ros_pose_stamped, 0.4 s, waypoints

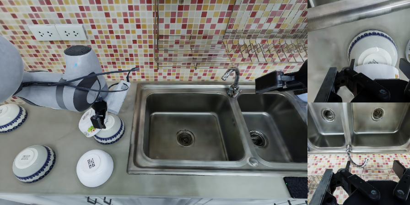R 351 -307 392, 49 -1 -87, 1 100 0, 88. L 446 197 101, 1 1 -100, -98 18 0, 88. Camera 73 -24 695, 62 3 -79, 3 -100 -2
right_pose: {position: {x: 0.3506, y: -0.3070, z: 0.3916}, orientation: {x: 0.003, y: 0.967, z: -0.002, w: 0.254}}
right_gripper: {position: 0.0876}
left_pose: {position: {x: 0.4461, y: 0.1972, z: 0.1015}, orientation: {x: -0.641, y: 0.768, z: 0.001, w: 0.005}}
left_gripper: {position: 0.0880}

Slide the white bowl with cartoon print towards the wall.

left_pose: {position: {x: 0.4469, y: 0.2025, z: 0.0852}, orientation: {x: -0.642, y: 0.767, z: 0.000, w: 0.001}}
